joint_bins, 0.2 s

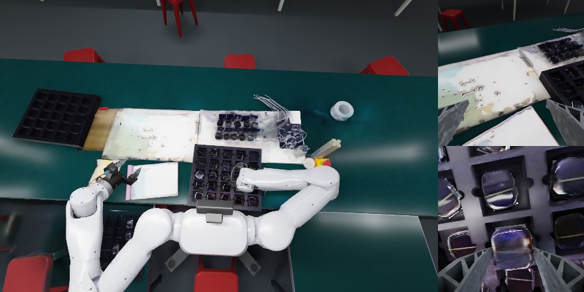R joints -4 -36 -34 -135 154 -9 -66, 203 -132 88, 0 0 -100, -20 -98 0, 42. L joints -1 55 6 -127 -63 24 -45, 247 403 316, 75 -32 -59, -37 -93 3, 83. Camera 41 -3 1231, 33 0 -94, 4 -100 1

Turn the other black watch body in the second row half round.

126 127 126 129 126 127 130 99 128 128 128 128 128 128 128 255
